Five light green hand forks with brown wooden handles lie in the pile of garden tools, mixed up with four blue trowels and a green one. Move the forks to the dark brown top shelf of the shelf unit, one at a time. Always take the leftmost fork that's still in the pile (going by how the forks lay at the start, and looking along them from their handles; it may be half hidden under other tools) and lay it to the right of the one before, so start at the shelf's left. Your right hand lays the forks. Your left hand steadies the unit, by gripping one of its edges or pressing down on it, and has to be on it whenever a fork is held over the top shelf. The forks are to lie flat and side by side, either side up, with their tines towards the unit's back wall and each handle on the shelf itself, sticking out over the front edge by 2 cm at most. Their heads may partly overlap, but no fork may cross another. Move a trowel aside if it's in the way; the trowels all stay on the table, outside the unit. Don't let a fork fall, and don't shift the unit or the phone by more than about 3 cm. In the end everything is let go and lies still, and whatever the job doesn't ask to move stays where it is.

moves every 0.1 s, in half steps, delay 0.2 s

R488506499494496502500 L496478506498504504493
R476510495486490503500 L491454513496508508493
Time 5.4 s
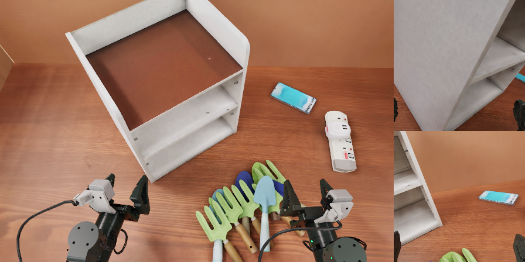C560 R559666311488505599597523511091 L454669316524512596593469481091

R455516491476484505492 L487406523499518514482
R445508487471482510492 L494356526505528520485
R441494483473482510491 L502342528505536524479
R445492481471484510494 L508342528506542526486
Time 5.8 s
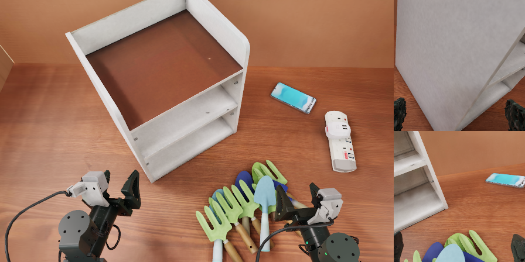C560 R553673310480518596596525516086 L449665319522520595594470484074

R447494477470486506492 L506342528508544528479
R446494473470486502494 L502342528510542527485
R448492469472486498492 L500342530512542529478
R452492467472488496494 L498342532512542531485
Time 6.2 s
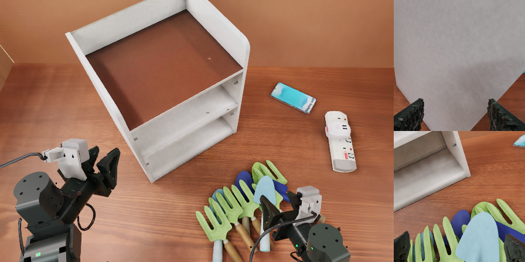C560 R542678304466538586593530524075 L446645324533530590594477473046

R454488465474488494492 L495346546512542533477
R454488463475488489494 L491352559514540535483
R456486461479488485492 L488374573516534531489
R459486458481488483494 L487386579520526527500
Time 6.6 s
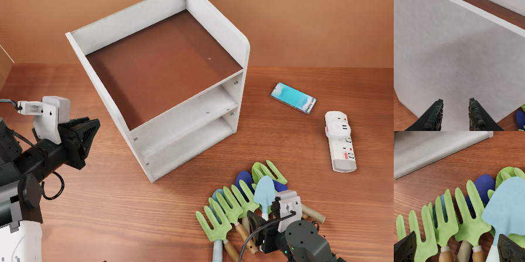C560 R534682297459556572591529529065 L444627330544539581590483460020

R463484456485490481492 L489412587517518517500
R465482456487488479494 L492430593515512509500
R467478456493488476492 L498448598510508505500
R467474456497488476495 L498460600506506504500
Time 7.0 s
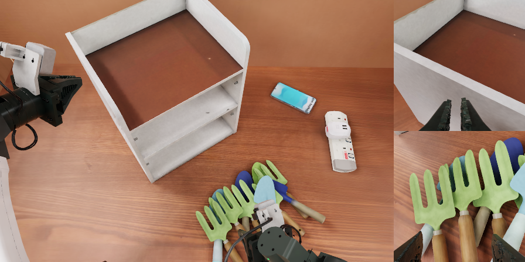C560 R526685285461575553590519539054 L439610346549542576586495448007

R469472456501486476493 L502474566
R471470458505486476495 L504480532
R479470479507494488500 L506478506
R482472499510504501500 L508472500508500500500
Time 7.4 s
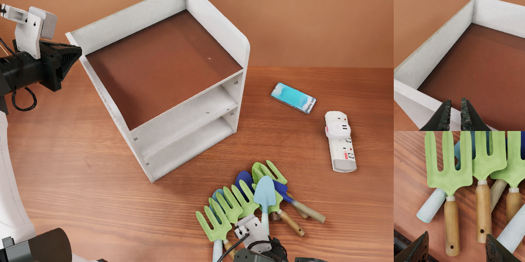C560 R523686274471586542586504551044 L438607360550543575584497446007

R489474511508508506500 L508478502506500500500
R489474513508506508500 L508480502
R489476511506504508500 L508482500
R489476511506504506500 L504484500
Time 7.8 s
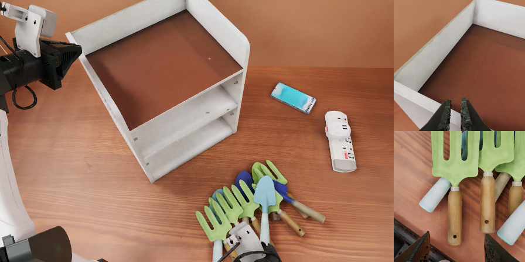C560 R522686272476587542584498553043 L438606360550542576584498446007

R490480509506504506500 L502488498
R494488504 L500492498
L500496498
hold
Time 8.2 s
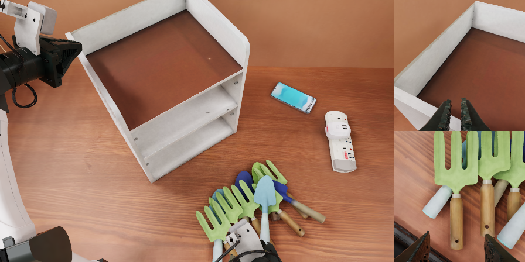C560 R520683273474586545585499552043 L439605361550541576584498446007

hold
hold
hold
hold
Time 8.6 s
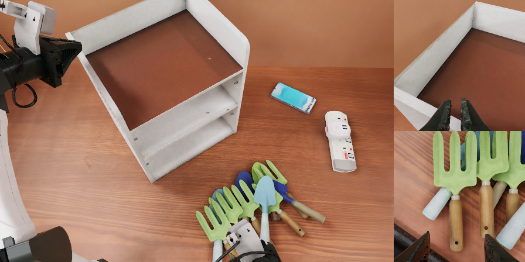C560 R520683273474585546586499551043 L439605361550541576584498446007

R494522504504498502500 L500514502
R490544509508498506500 L498532504
R493580514512496505492 L500544500
R507610514514496497492 L500550500492500496500
R515606509512496491500 L500542500494500496500
R522598505507496488500 L502534498494500498500
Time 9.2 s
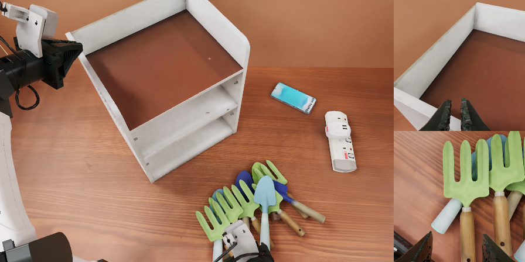C560 R515688275466580549586505551038 L438606361550539578584501446007

R524566503503496488500 L502530494494500498500
R524540501503496488500 L502528496
R518524501502496492500 L502526496
R516520501502498492500 L500524496494500498500
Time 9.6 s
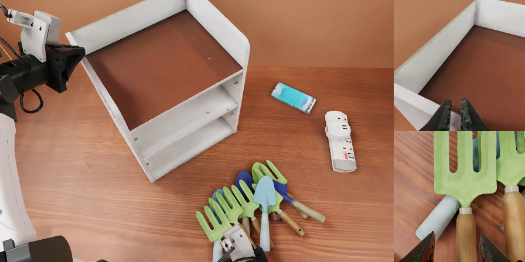C560 R516700275467579552585502552036 L438609362550539578584501446007

R516522501502498492500 L502522498494500498500
R518520501502498492500 L500520498
R514516501502498494500 L500520498
R508508502 L502520498
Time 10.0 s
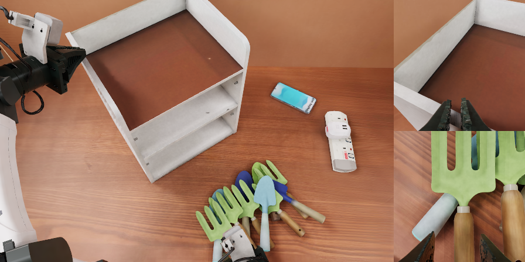C560 R516701275468579552585501552036 L438610362550539577584501446007

R504504500 L500516498
L500514498
L500514500
L500514502
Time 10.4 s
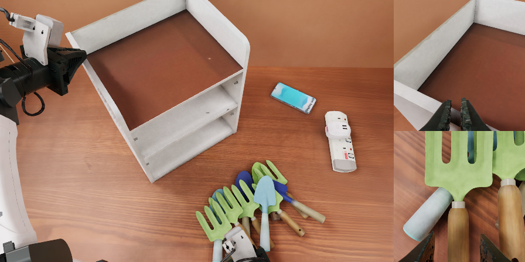C560 R518702275469580552585498553036 L438611361550539577584500446007

L498514502
L498512502
L498512502
L498512502
L498512502
R498510500 L498512502
R498522500 L498512502
R502532500 L498512502
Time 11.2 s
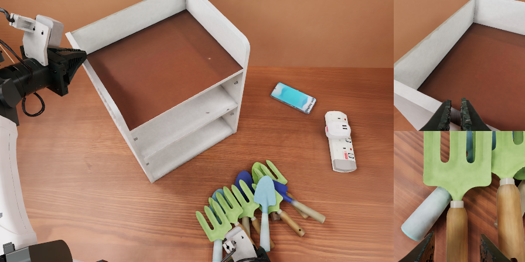C560 R518702276469579552585498553036 L439611361550539577584500446007

R508538500 L498512502
R506534500 L498512502
R506530500 L498512502
R506522500 L498512502
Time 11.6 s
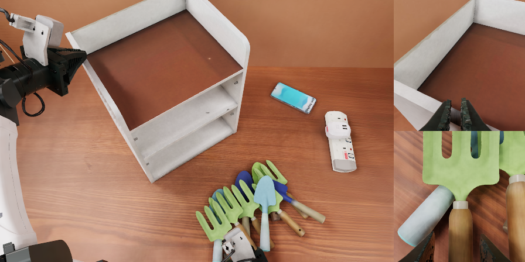C560 R517707276467579552585500553036 L439611361550539577584500446007

R506518498 L498512502
R504512498 L498512502
R504508500 L498512502
R502504500 L498512502
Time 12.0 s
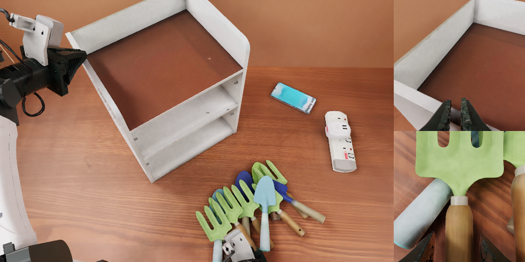C560 R517710276468579552585499553036 L439611361550539577584500446007

L498512502
L498512502
L498512502
L498512502
L498512502
L498512502
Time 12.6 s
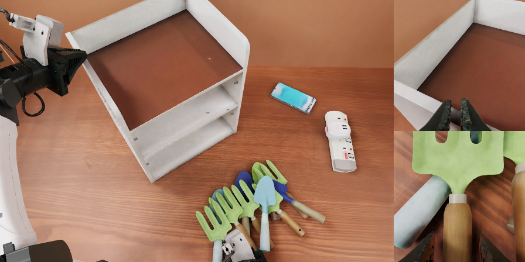C560 R518711276469579552585498553036 L439611361550539577584500446007

R500500500500500500464 L498512502
R500498500500500500464 L498512502
R500498500500500500480 L500512502
R500498500500500502480 L498512502
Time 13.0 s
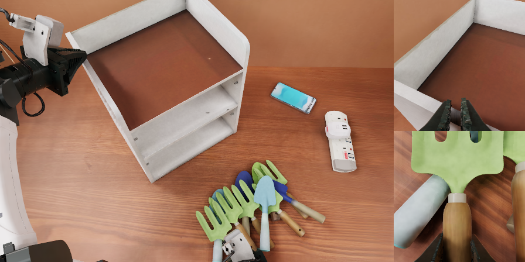C560 R518711276469580552585498553021 L439611361550539577584500446007

R500498500500500500480 L498512502
R500484500 L498512502
R498470500 L498512502
R492440500 L498512502
R478412501501500510490 L498512502
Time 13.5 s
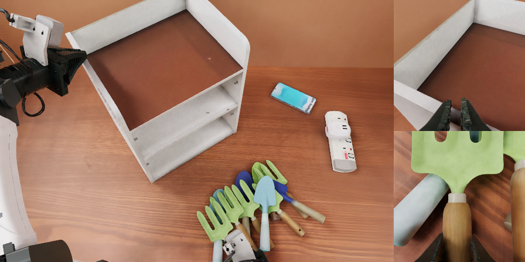C560 R520711275471580552585496553021 L439611361550539577584500446007

R470392504501500514490 L498512502
R470388504501500514490 L498512502
R474420502501500512490 L498512502
R476452501501498512490 L498512502
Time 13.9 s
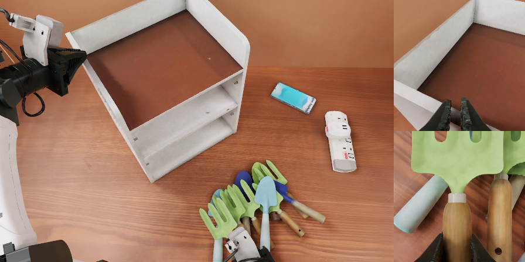C560 R521700275473581552585494553021 L439611361550539577584500446007

R486476501500498506490 L498512502
R490482501 L498512502
R488482499 L498512502
R488482499 L498512502
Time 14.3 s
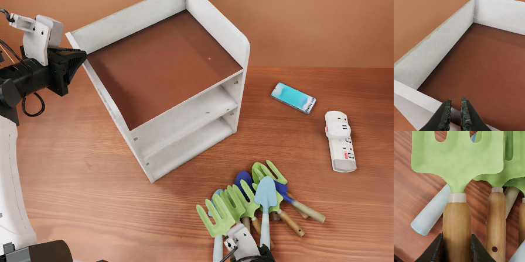C560 R519694275471580552585497553021 L439611361550539577584500446007

R488484499 L498512502
R492490500 L498512502
R496494500 L498512502
L498512502
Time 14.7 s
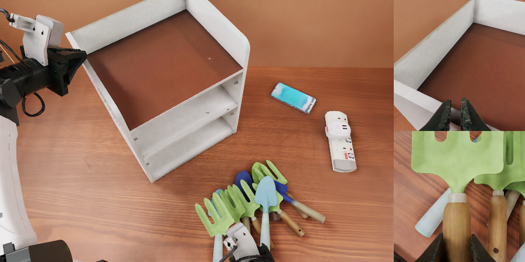C560 R518692276469579552585498553021 L439611361550539577584500446007

L498512502
L498512502
L498512502
R495480510500500502490 L498512502
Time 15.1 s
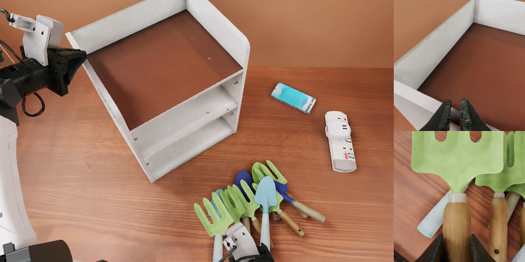C560 R518692276469579552584498554021 L439611361550539577584500446007

R491458525 L498512502
R483424545504500506490 L498512502
R477404557506496506490 L498512502
R474394562508494506490 L498512502
R474394562508490502490 L498512502
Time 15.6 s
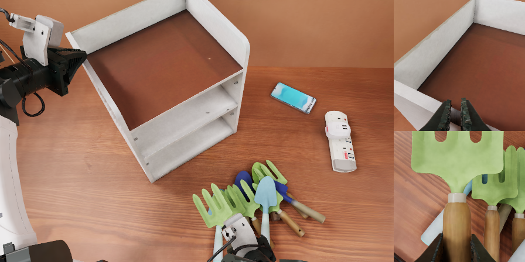C560 R516683281468578553586500552021 L439611361550539577584500446007

R474400562508490500490 L498512502
R472402562506490500490 L500512502
R472400562506490500490 L498512502
R470400562506490502490 L498512502
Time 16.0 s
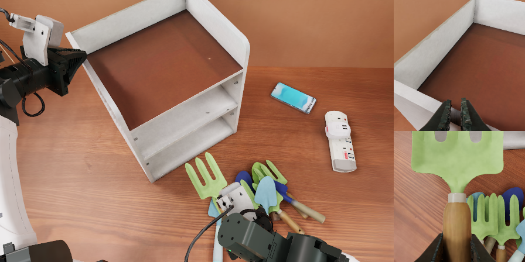C560 R512663292464574558586501551021 L439611361550539577584500446007

R468400562506490502490 L498512502
R468400562506490502490 L500512502
R468402562506490504490 L498512502
R468400564506490504490 L498512502
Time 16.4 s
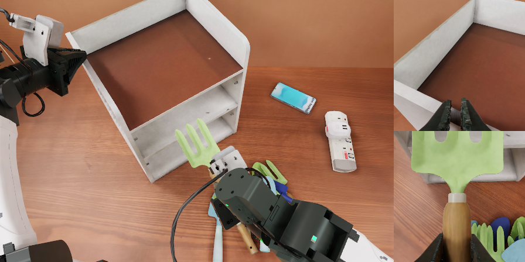C560 R508646302462571560585501552021 L439611361550539577584500446007

R462404566506490504490 L498512502
R452410571506492506490 L498512502
R437426578504492506490 L498512502
R425440583504492504490 L498512502
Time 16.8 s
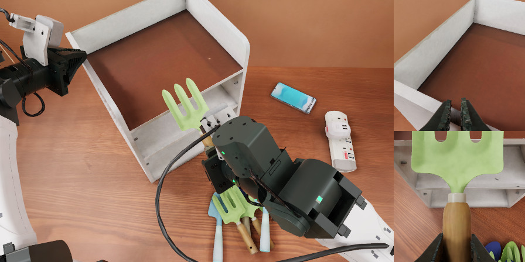C560 R503625315459566563584500554021 L439611361550539577584500446007

R445472555500494502490 L498512502
R470498528 L498512502
R490508507 L498512502
R494502504 L498512502
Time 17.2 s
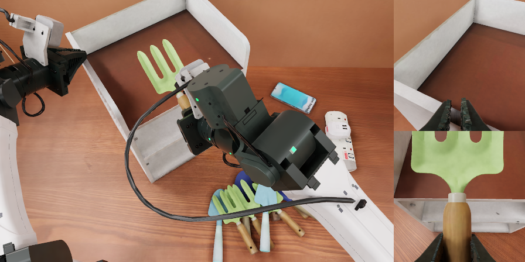C560 R493615326456563564583500556021 L439611361550539577584500446007

R494508506 L498512502
R494510506 L498512502
R496510506 L498512502
R496508504 L498512502
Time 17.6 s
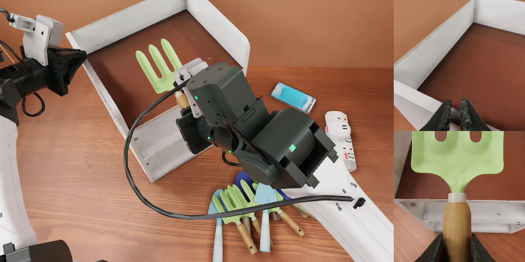C560 R493614326455563564582501557021 L439611361550539577584500446007

R496506502 L498512502
L498512502
L498512502
L498512502
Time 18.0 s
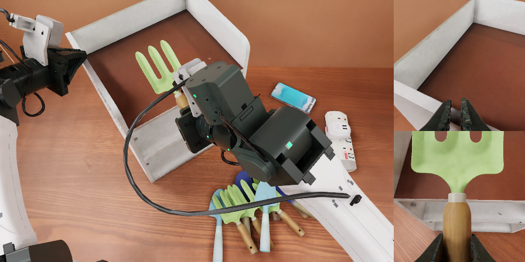C560 R493615327455564563582501557021 L439611361550539577584500446007

R481506513 L498512502
R459512524502500500490 L498512502
R428518542 L498512502
R409522554504500502490 L498512502
R393520556506500504490 L498512502
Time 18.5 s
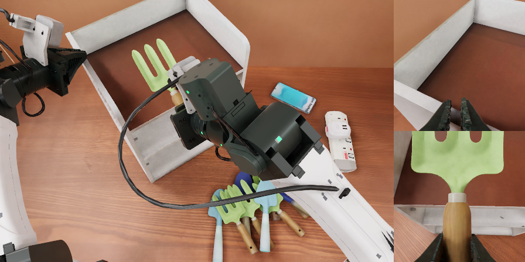C560 R489617330455564563582501557021 L439611361550539577584500446007

R393522556506502504490 L498512502
R411522549506504504490 L498512502
R426526542504506504490 L498512502
R452526527502506502490 L498512502
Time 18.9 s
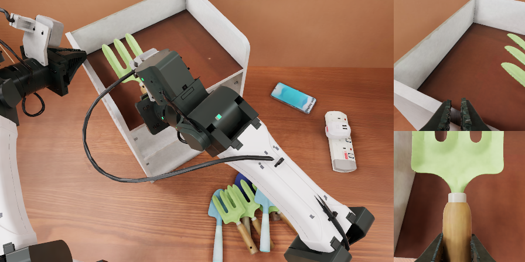C560 R472622340453563562580501559021 L439611361550539577584500446007

R467524516500506502490 L498512502
R482514505 L498512502
R488514501 L498512502
R490514499 L498512502
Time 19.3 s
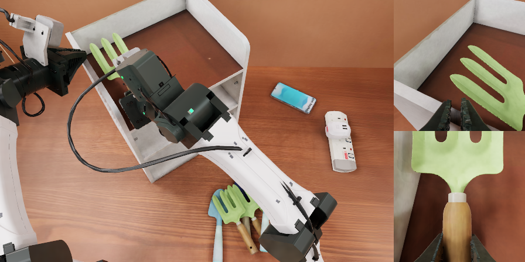C560 R464626345453562563581501559021 L439611361550539577584500446007

R490514499 L498512502
R490514499 L498512502
R490514499 L498512502
R492514498 L498512502
R494514498 L498512502
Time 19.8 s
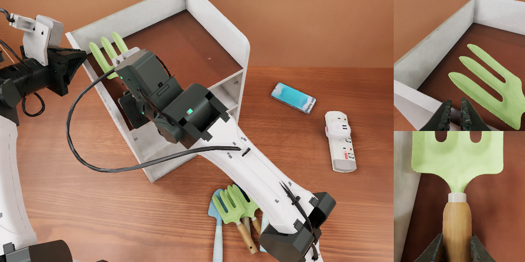C560 R464626346453561564581501558021 L439611361550539577584500446007

R496514498 L498512502
R496514498 L498512502
R496522498496498496509 L498512502
R496530498496498496500 L498512502
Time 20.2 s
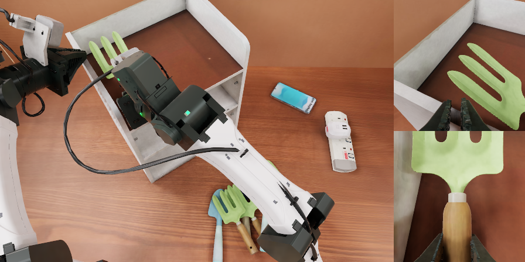C560 R463626346454561565582502557021 L439611361550539577584500446007

R496538498496498494500 L498512502
R502544496494498492500 L498512502
R506522492496498496500 L498512502
R507516490496498496500 L498512502
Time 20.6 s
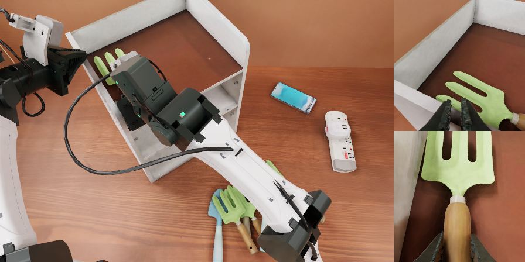C560 R462630347455561565582501557021 L439611361550539577584500446007

R507516490494498494500 L498512502
R507516490494498494500 L498512502
R507514490494498496500 L498512502
R507514490494498496500 L498512502
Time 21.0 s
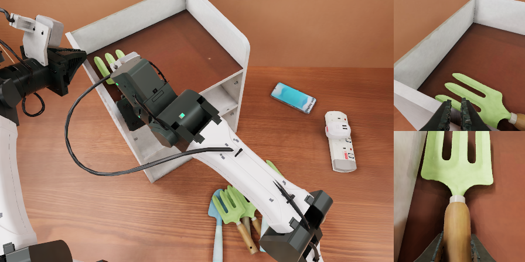C560 R462630347454561565583501556021 L439611361550539577584500446007

R507514490494498496500 L498512502
R506512494496498496500 L498512502
R506512494496498496500 L498512502
R506508494496498496514 L498512502
R506506494496498496510 L498512502
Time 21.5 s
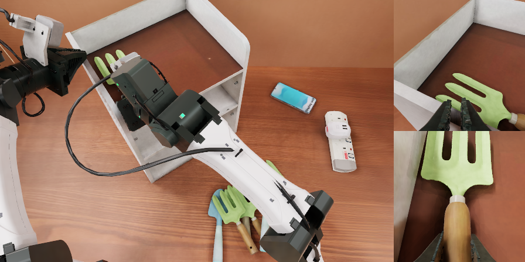C560 R462630347454561565583501556021 L439611361550539577584500446007

R506502496496498496514 L498512502
R506498496496498496509 L498512502
R502488500500498500505 L498512502
R500478502 L498512502
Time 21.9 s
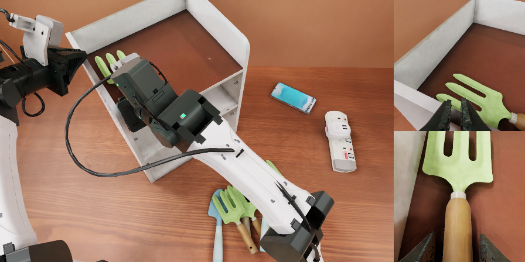C560 R463630346455562564582501557038 L439611361550539577584500446007

R502466502506500504500 L498512502
R502450502510500507500 L498512502
R506438494513500509500 L498512502
R509424487513498511500 L498512502
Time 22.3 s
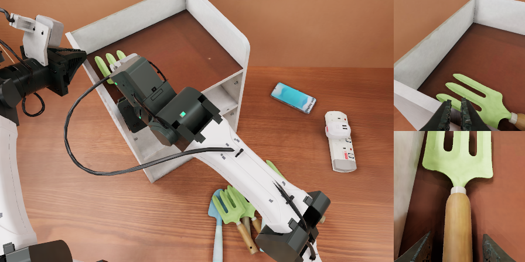C560 R463630345456564563582500557040 L439611361550539577584500446007

R532422458508498508500 L498512502
R554420433502500504500 L498512502
R587434413502502504500 L498512502
R607430405507506510500 L498512502
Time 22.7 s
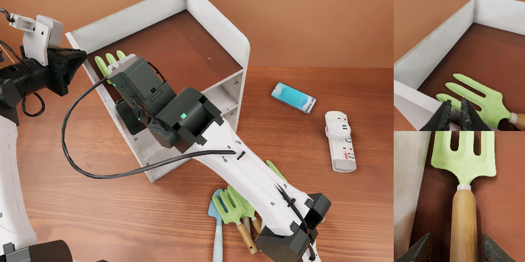C560 R464629341457566561581500558040 L439611361550539577584500446007

R615454411509508510500 L498512502
R608482421507508510500 L498512502
R596522430504508506500 L498512502
R586546435502508502500 L498512502
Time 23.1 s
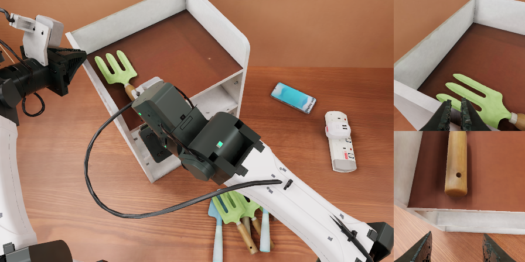C560 R479628325458569559581500558040 L439611361550539577584500446007

R582550437504508502500 L498512502
R583546439504508504500 L498512502
R585542439504510506500 L498512502
R583542441506510508500 L498512502
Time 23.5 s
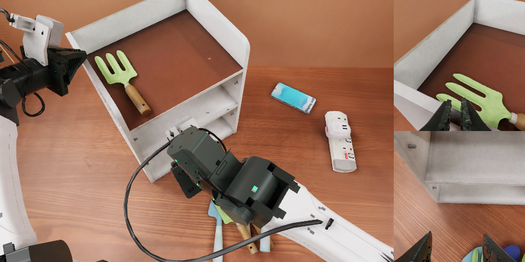C560 R491641314462573557582499557040 L439611361550539577584500446007

R579546443506510508500 L498512502
R579550445504510506500 L498512502
R577554445504510504500 L498512502
R573554446504510506500 L498512502
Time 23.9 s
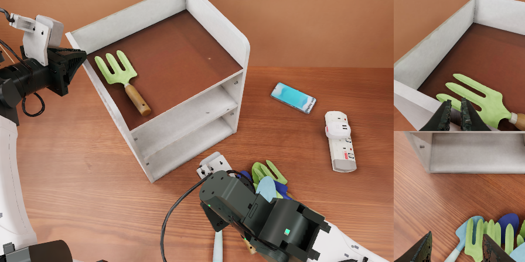C560 R506657300465576555584499555040 L439611361550539577584500446007

R573556448504510506500 L498512502
R573558450504510506500 L498512502
R573560450502512504500 L498512502
R573564450502512504500 L498512502
